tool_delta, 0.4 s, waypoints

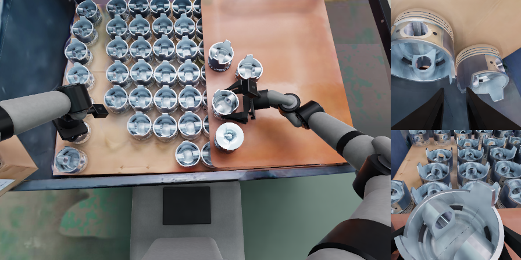R 105 682 245, -93 37 -1, 1 4 100, 80. L -381 705 146, -36 87 -32, 58 -6 -82, 24. Camera 810, 2 97 23, 100 -2 0

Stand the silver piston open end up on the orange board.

R496499500499499501487 L504497499501502501501
